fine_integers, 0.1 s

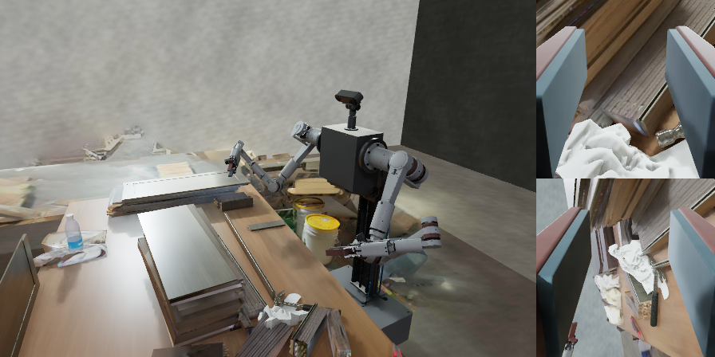R 528 -438 302, 57 78 -28, -20 -20 -96, 30. L 554 503 305, 60 -74 -30, -79 -52 -32, 31. Base. Head 0 35. Camera 1244 1308 949, -45 -82 -34, -88 48 0
52821,-43808,30227,-17667,6209,-4055,3036,55355,50305,30475,18832,-13313,16332,3054,0,0,0,0,6093

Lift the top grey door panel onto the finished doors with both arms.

57687,-42043,30956,-17812,6726,-4279,2966,60765,49618,31323,19160,-13971,16701,3000,-29,-2,-6,-1,6081
